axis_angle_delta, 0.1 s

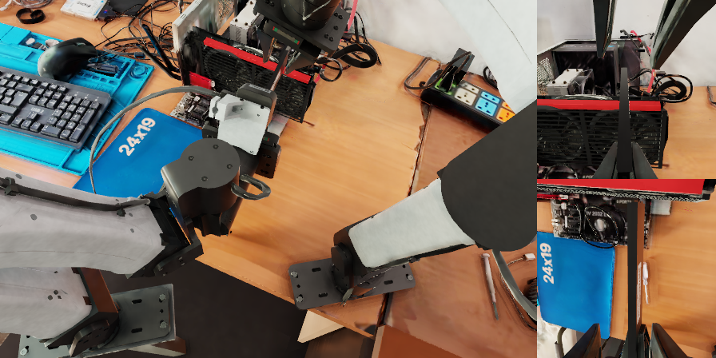R 260 -105 245, 22 19 -96, -48 -83 -28, 30. L 225 -77 188, 87 -50 -3, -50 -87 -1, 7. Camera -93 1 564, 47 -15 -87, -19 -98 7

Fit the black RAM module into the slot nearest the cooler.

right position: 0.1 0.2 -1.2; rotation: 0.95 0.32 0.00 1.0; gripper: 3.0
left position: 0.0 -0.1 0.2; rotation: 0.30 -0.92 -0.25 0.3; gripper: 0.0
